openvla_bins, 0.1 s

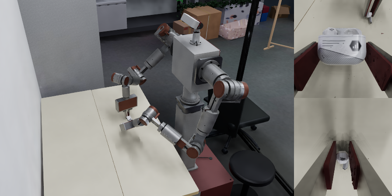R -143 131 2056, 0 83 56, 86 -28 42, 14. L -131 181 1890, -38 17 91, 86 -28 42, 53. Camera 1290, 0 -83 -56

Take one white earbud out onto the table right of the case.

128 128 128 128 128 128 44 128 128 128 128 128 128 40
